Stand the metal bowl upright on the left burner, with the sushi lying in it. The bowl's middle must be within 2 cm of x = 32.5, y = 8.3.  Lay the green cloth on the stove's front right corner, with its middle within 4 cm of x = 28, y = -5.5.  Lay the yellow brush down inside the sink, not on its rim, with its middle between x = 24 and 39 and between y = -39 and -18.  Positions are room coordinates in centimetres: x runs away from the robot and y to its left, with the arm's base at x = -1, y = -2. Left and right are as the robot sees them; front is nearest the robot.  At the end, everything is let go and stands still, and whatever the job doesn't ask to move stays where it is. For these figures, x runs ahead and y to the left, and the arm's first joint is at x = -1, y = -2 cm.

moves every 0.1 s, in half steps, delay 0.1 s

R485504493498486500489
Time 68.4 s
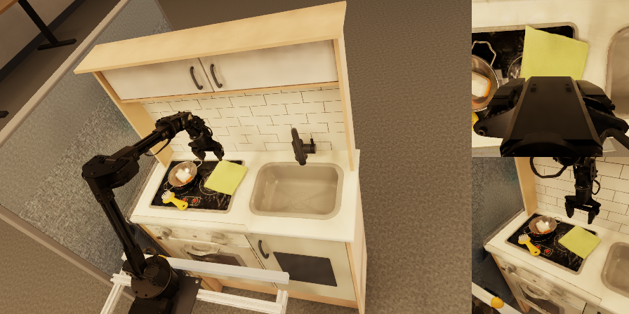C544 R427667416507599508406504533056

R473506484498474502489
R461510481497464503494
R455506480498462502500
R455504480498462502500
R451504479498460502500
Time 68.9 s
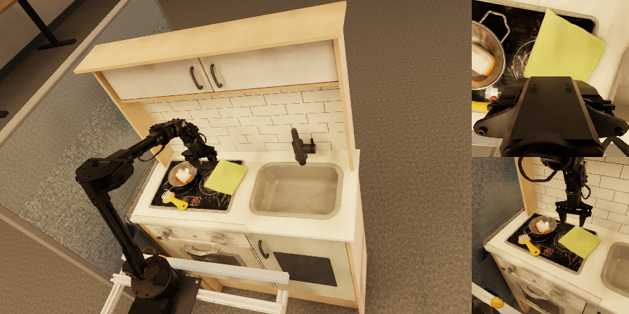C544 R421670412506600506400505508046

R454506478498460502500
R454506478498460502500
R453508480498462502500
R451506479497462503500
R451506479495460503500
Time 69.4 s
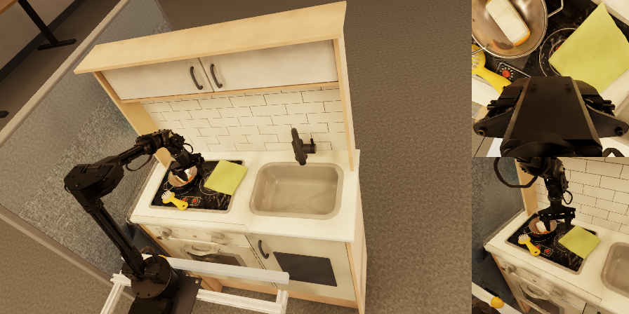C544 R410672407504600505404506472046

R451506479497460503500
R451508479497460503500
R451508479497462503500
R455510480498464502500
R461508481498468502500
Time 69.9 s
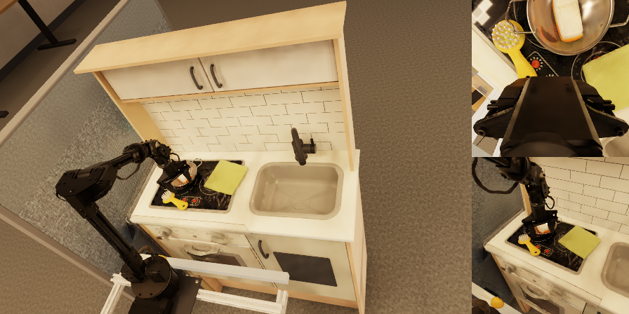C544 R400675402503600503419504441046

R472504486497478503500
R479508491497484503500
R484510490498486502500
R484512490498484502500
R488510491498488502500
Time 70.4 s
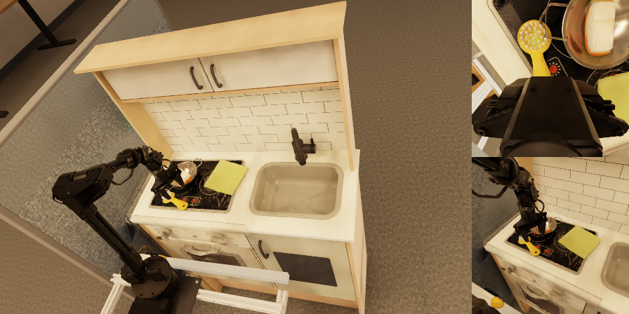C544 R394677400502600502431503427046

R493510494498490502500
R495514495498488502500
R495516495497488503500
R497512493497492503500
R497506495
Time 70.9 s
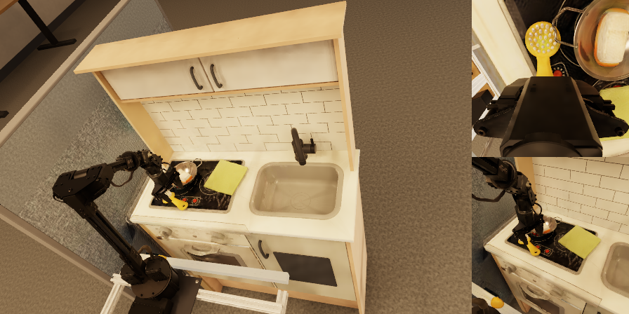C544 R393679400502600502440503420046

R497504495
R498502498
R498502498
R499500496
R499500496
R499502496
R498502498
R499500496
R499500496
R499500496
R499502496
R497502495
hold
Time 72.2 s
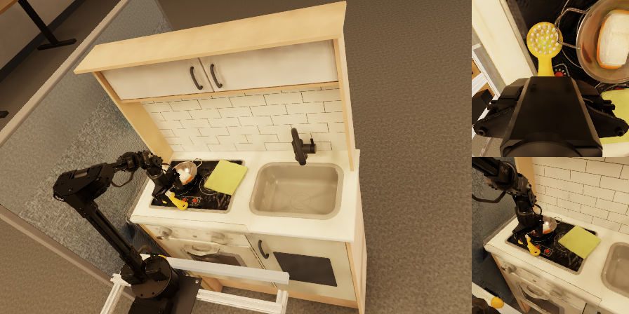C544 R392680399502600502440502420046

hold
hold
R498512498
R500522498
R500530498
R500528498
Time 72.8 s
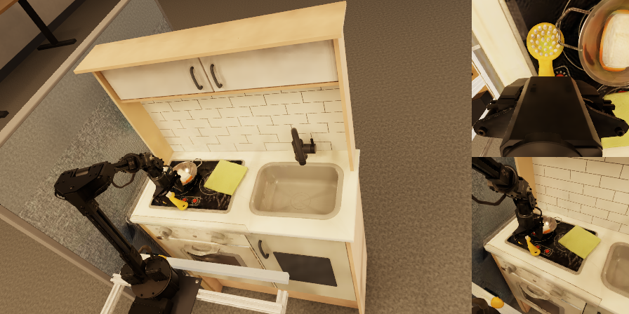C544 R392683399501600502440502420046

R501520496
R501516496
R500516500
R500516500
R502510498
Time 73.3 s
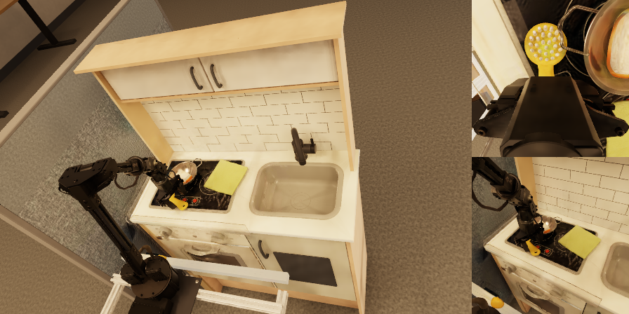C544 R392687399501600502440502420046

R500510498
R500514500
R500514500
R500508498
R500504498
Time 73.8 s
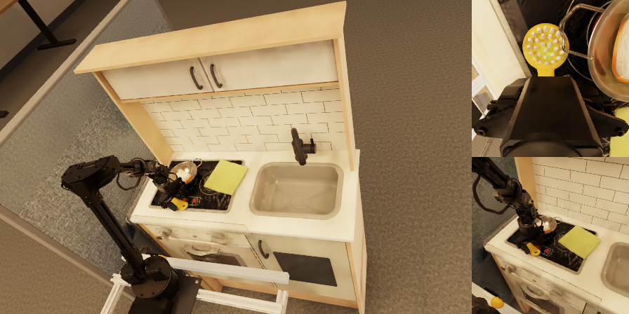C544 R392690399501600501440502420046

hold
hold
hold
R502502500500500500460
R502500500500500500460
R500500500498500500467
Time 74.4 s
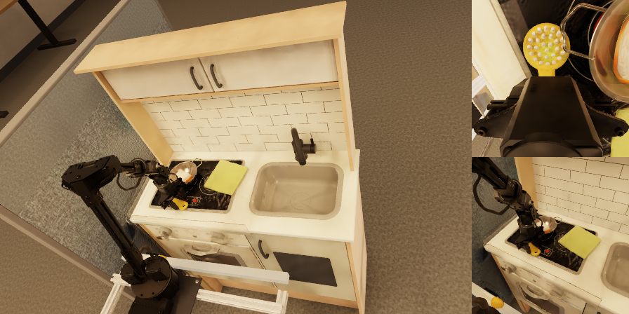C544 R392690399501600501441501420029

R500500500500500500474
R502500500500500500474
R502500500500500500474
R500480500
R500458500
R504424501500508500490
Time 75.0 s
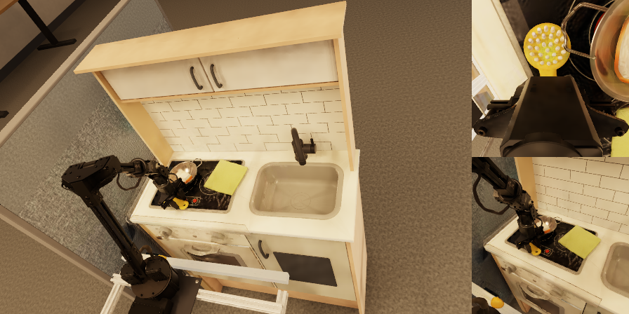C544 R392689398501600500441500420026

R505396507504518499490
R534418514507522497490
R561446511507524497490
R572468506504526499490
R579484505502526500490
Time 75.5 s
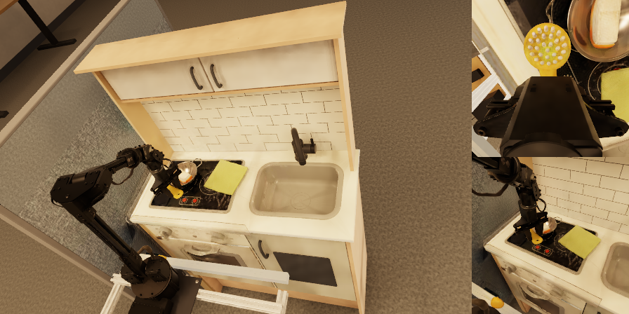C544 R397674398500600499430499428026

R583492504502526498490
R588498501500526498490
R559500501500516500490
R562502499500518500490
R569502501500520498490
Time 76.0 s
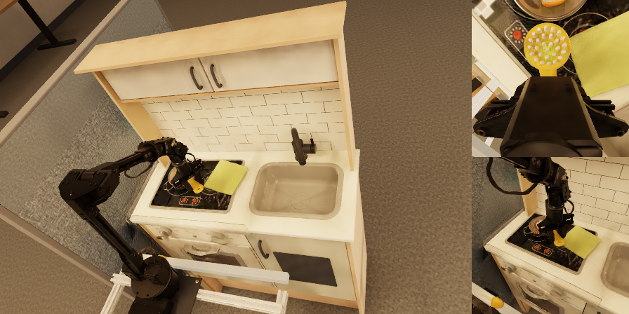C544 R413673398500600500419500441026

R584502500500524498490
R560500499500518498490
R560500499500518498490
R571500501500520498490
R584504498498524500490
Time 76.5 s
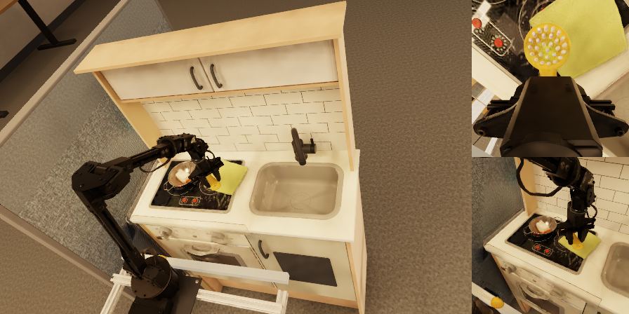C544 R427674399500600501412501453026

R560502495498518500490
R559504494500518500490
R570502497500520500490
R583504494498524500490
R559504492498516500490
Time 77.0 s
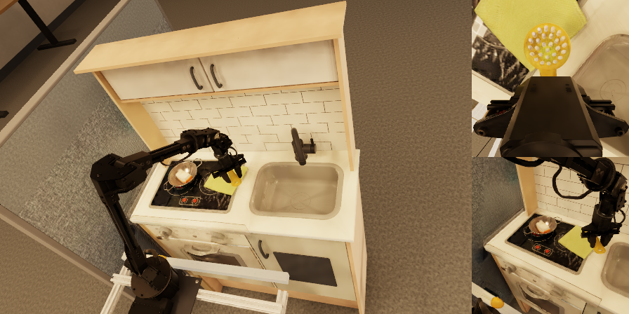C544 R442676400500600501405501468026

R555512490498516500490
R568518490500520498490
R581522487500526500490
R573536477498528500490
R564546469498526500490
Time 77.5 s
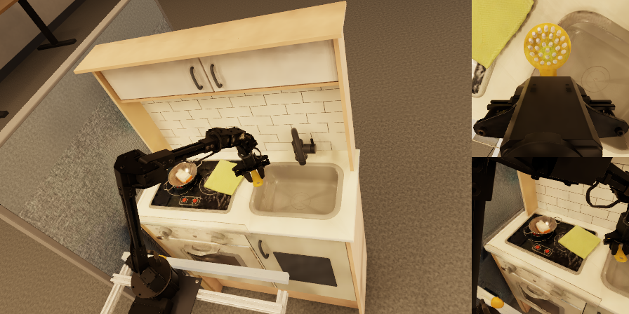C544 R456680398500600501402500481026

R547540473498520500490
R538542477500518498490
R536552477500518498490
R527556477498512500490
R520554482498508500490
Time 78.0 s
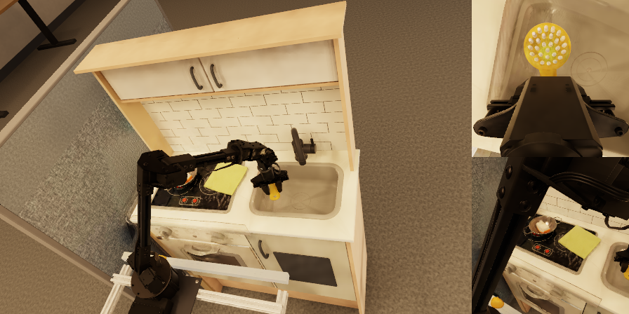C544 R465693393499600500400499495026

R512530490
R510524494
R510526494
R508522493
R508520493
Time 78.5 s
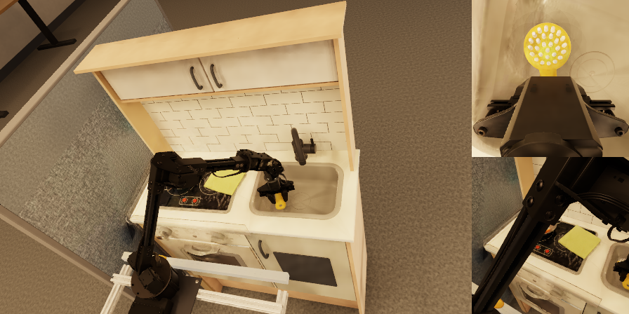C544 R466701392499600500400499497026

R509516496
R507518495
R507512495
R509510496
R509510498
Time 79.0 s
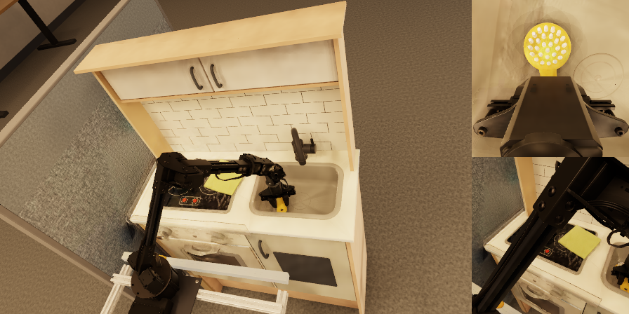C544 R466705392499600499400499497026

R509514496
R509508498
R511500498
R511500496
R511498498
R509500498
R509498498
R509498498
R511500496
R511500496
R509498498
R511498498
R509500496
R509498498
R511498498
R509500498
R509498498
R509498498
R509500498
R509500498
R509498496
R509500498
R509500498
R509498498
R509498498
R509500496
R509498498
R509500498500502498530
R509498496500502498530
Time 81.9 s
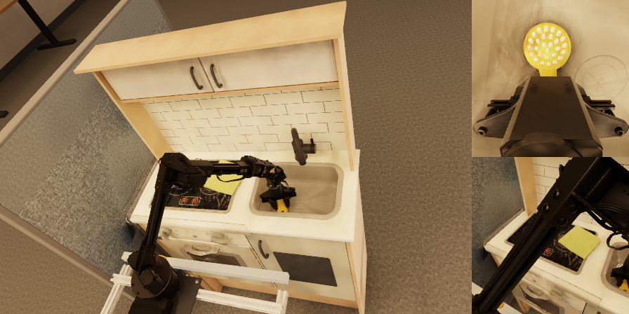C544 R466708392499600499400499497028

R509496498500502498525
R509496498500502498507
R509476498
R509454498
R503422503500512498500
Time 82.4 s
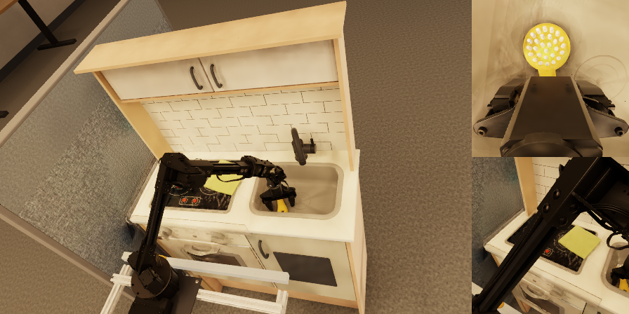C544 R466706392499600499400499497054

R500392510500522498500
R482386525501528496500
R463392539503530495500
R448418542503524495500
R438444540501518496500
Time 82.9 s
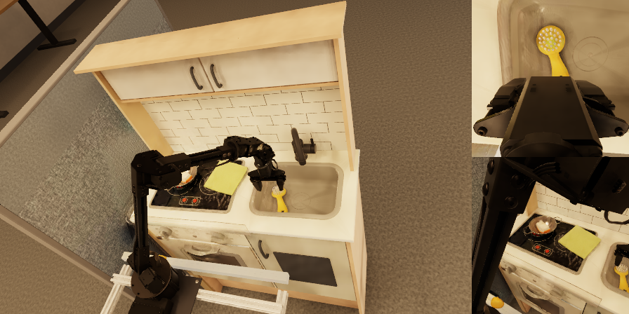C544 R462684395499600500402499522054

R436458533500518498500
R455476519498510500500
R456484525498510498500
R445490535498518500500
R435490545500516500500
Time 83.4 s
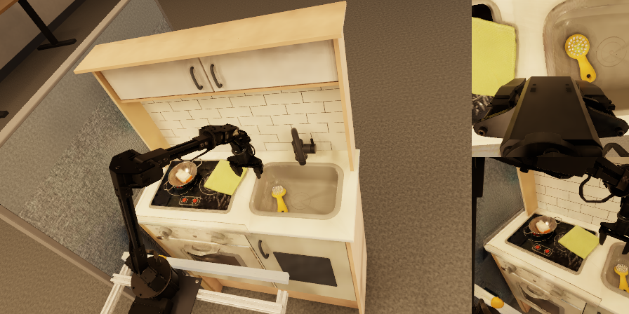C544 R450677402500600501408500538054

R452492531500508500500
R452494531498510500500
R447494538498518500500
R435494545498518500500
R454494533500508498500
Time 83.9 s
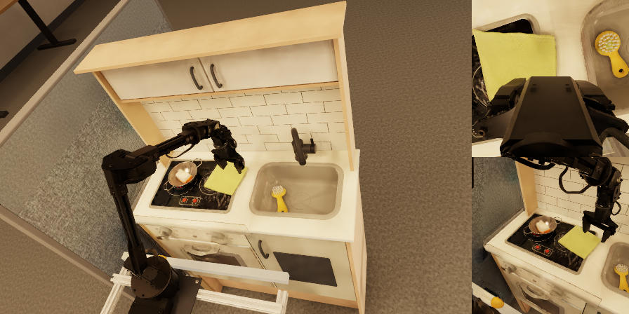C544 R438677410500600501415500552054

R455496535500508498500
R450496542500518500500
R447494544500514500500
R442496543498512498500
R439496546500516498500
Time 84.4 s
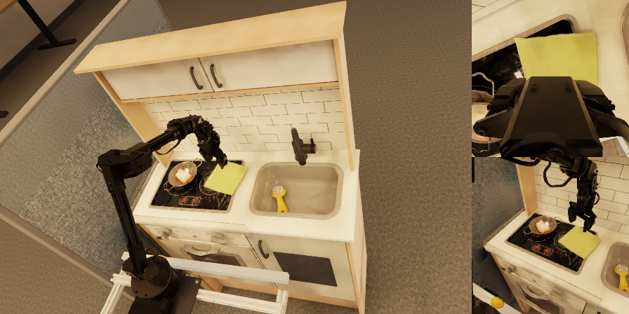C544 R426677419500600501423499564054

R441496545500514500500
R446498540498512500500
R470498524498506498500
R473498521500506498500
R473498521500510498500
